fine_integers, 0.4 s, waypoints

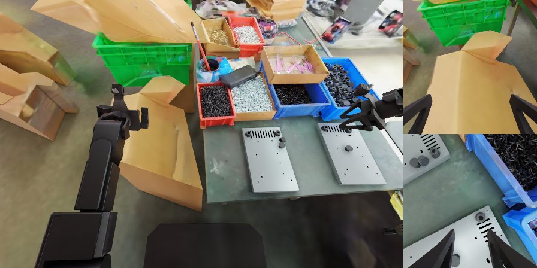R 567 -457 103, 18 48 -86, 89 -45 -7, 42. L 600 269 108, 83 9 -55, 3 -99 -12, 99. Base. Camera 218 26 593, 52 0 -86, 0 -100 1
56740,-45689,10270,-23514,-14124,-5991,4247,60003,26942,10798,-26649,443,-14236,9895,0,0,0

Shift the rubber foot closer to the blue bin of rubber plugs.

57529,-53239,7834,-25690,-12911,-5411,4352,60004,26942,10798,-26638,427,-14230,9895,0,0,-13
